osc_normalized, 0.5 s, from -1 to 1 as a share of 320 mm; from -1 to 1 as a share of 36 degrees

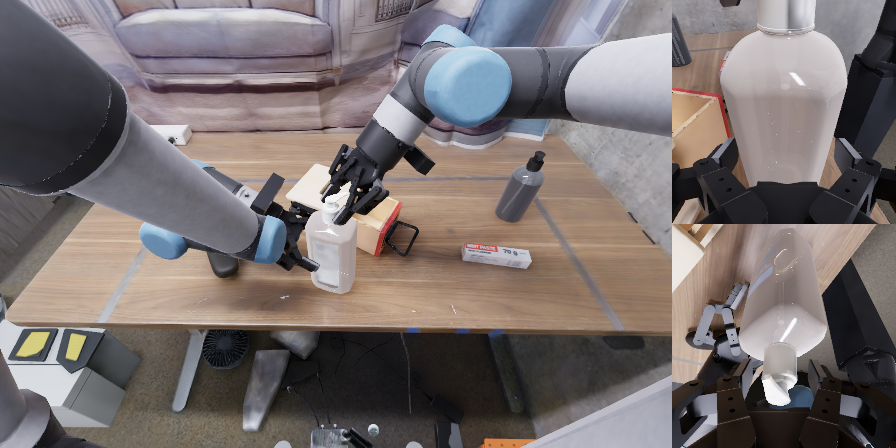R 409 28 227, -23 57 -79, -92 -38 0, 50. L 410 56 106, -25 -86 -45, -96 27 0, 85. Camera 5 22 601, 69 1 -72, 0 -100 -1

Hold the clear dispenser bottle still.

[-0.002, 0.008, -0.009, 0.000, 0.000, 0.000, -0.18, -0.001, -0.015, -0.003, -0.013, 0.008, 0.004, -1.00]
